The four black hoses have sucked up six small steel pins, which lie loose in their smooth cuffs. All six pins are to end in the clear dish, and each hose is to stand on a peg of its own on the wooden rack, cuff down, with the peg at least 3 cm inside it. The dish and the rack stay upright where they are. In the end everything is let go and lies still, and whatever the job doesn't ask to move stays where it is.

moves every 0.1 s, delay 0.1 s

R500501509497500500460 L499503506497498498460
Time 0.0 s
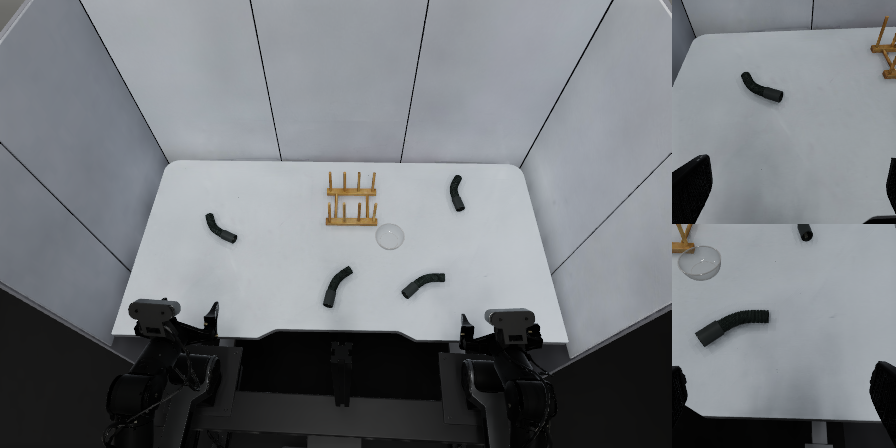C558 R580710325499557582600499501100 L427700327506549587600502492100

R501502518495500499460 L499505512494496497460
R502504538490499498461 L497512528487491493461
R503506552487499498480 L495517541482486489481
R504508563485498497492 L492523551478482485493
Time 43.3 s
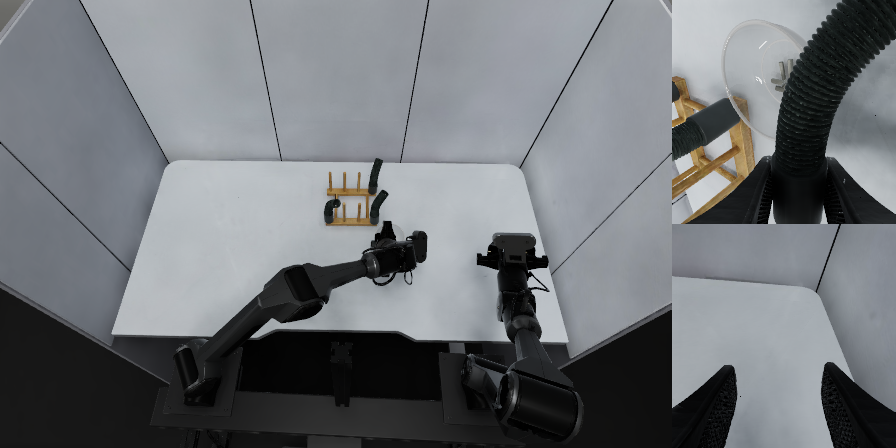C558 R601713374521535591597481484046 L531753392491579560492560420028

R500498502 L543499524511520490490
R500498501 L530500518506513489490
L516499512503506492490
L507500507502503496490
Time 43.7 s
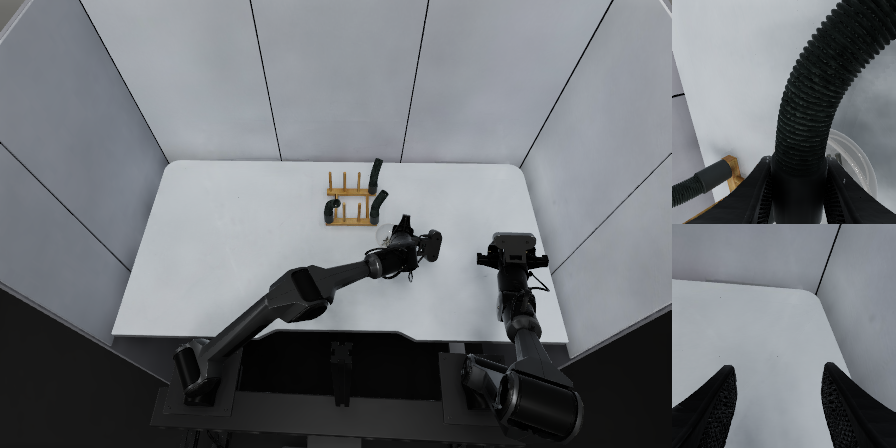C558 R601712374521534592597481484046 L544753399513573567482569429028

L503500503
L503501501
L502500501
L502499501
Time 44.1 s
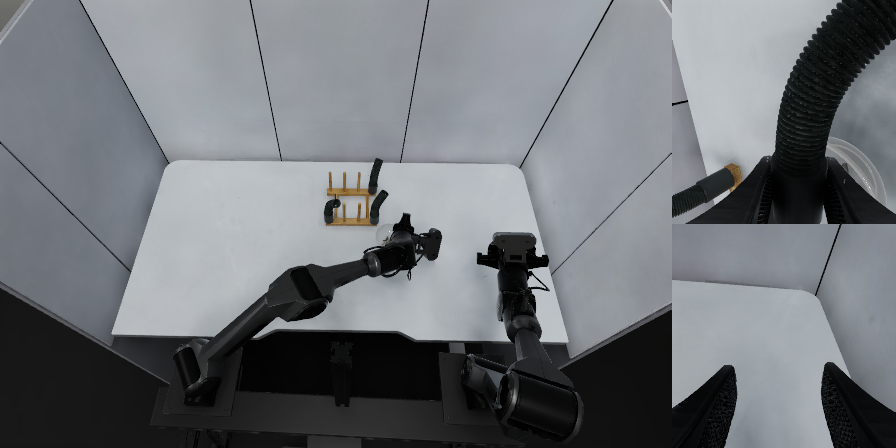C558 R601712374521534592597481484046 L545754400515572567483569430028

L502499501
hold
hold
hold
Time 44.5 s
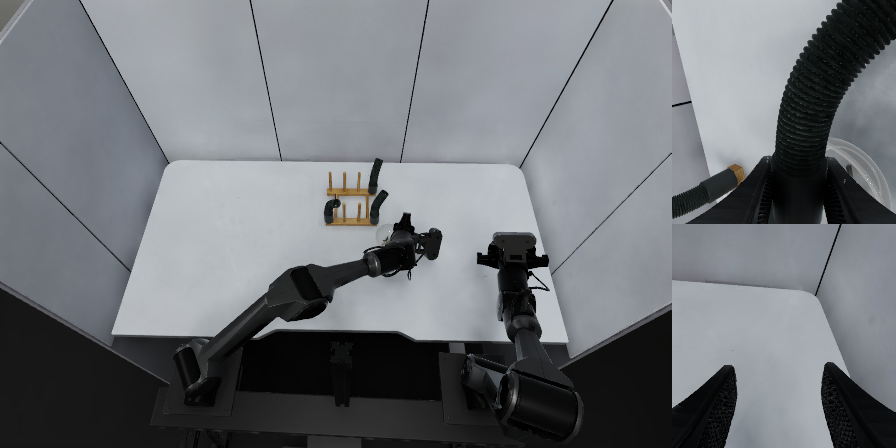C558 R601712374521534592597481484046 L545754400515572568483570431028

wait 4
L501501500498500494490
L501502501496500489490
L499503501494500481490
L498498503492500476490
L498497502491500472490
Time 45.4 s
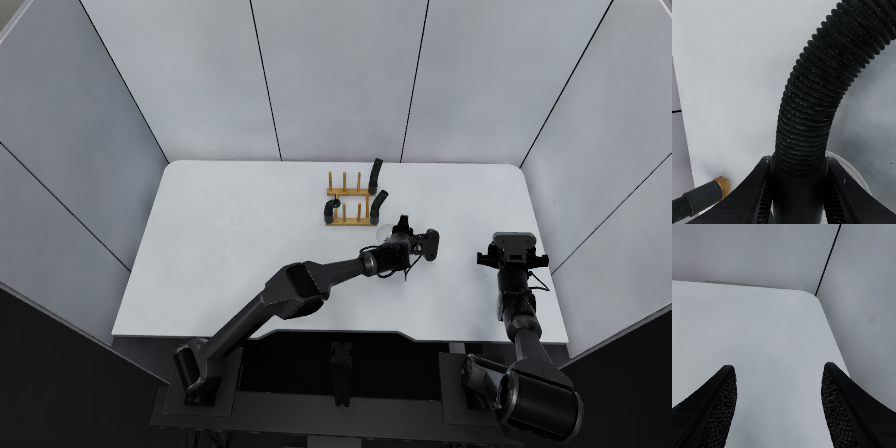C558 R601712374521534592597481484046 L546756399525572564490568427028

L497496502490500472490
L496494502490501472490
L496491501490501472490
L497486501490502472490
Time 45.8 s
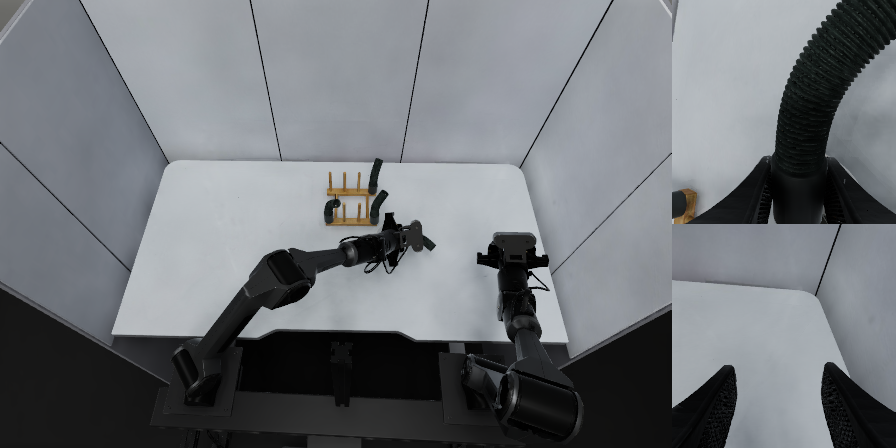C558 R601712374521534592597481484046 L545757400546569556510559420028

L497482502490503472490
L497471502489504470490
L496462502488504468490
L489453503489504471490
